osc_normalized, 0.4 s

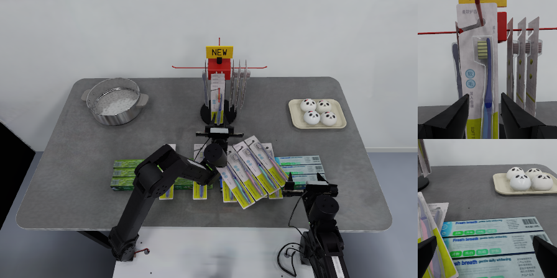R 239 -304 112, 97 -2 -26, -2 -100 -3, 92. L 446 -8 182, 98 -1 19, 0 -100 -4, 30. Camera -153 3 918, 56 3 -83, 2 -100 -2

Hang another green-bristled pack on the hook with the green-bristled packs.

[0.000, 0.000, 0.000, 0.000, 0.000, 0.000, -1.00, -0.199, 0.077, -0.084, -0.007, 0.443, 0.014, 0.35]
